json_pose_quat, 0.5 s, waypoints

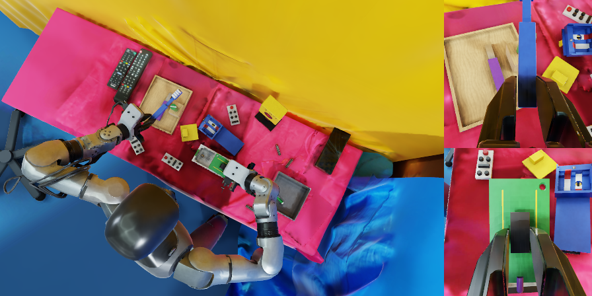R 251 -42 119, -10 73 -67, 99 13 -1, 15. L 227 249 128, 77 -17 -62, -14 -99 9, 15. Camera 184 -74 1131, 11 8 -99, 62 -78 0
{"right": {"position": [0.251, -0.042, 0.119], "rotation": [0.306, -0.605, -0.686, -0.263], "gripper": 0.015}, "left": {"position": [0.227, 0.249, 0.128], "rotation": [0.071, 0.898, -0.046, 0.432], "gripper": 0.015}}

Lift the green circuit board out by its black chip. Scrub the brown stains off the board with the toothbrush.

{"right": {"position": [0.245, -0.045, 0.126], "rotation": [0.374, -0.577, -0.647, -0.329], "gripper": 0.000}, "left": {"position": [0.223, 0.219, 0.137], "rotation": [0.145, 0.869, -0.124, 0.457], "gripper": 0.000}}
